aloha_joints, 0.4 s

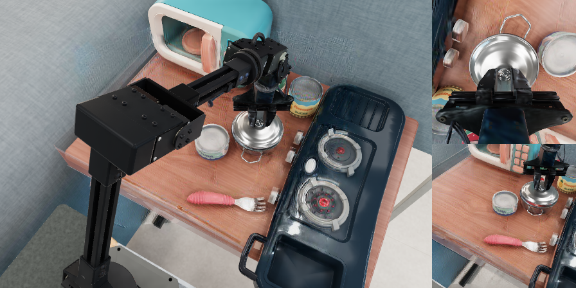R joints -6 26 -4 1 68 -39, 386 -37 69, -1 0 -100, -54 84 1, 17. Camera 22 -170 610, 44 27 -86, 53 -85 0
[-0.099, 0.451, -0.077, 0.013, 1.180, -0.676, 0.33]

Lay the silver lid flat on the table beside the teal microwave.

[-0.097, 0.434, -0.069, 0.013, 1.172, -0.676, 0.00]
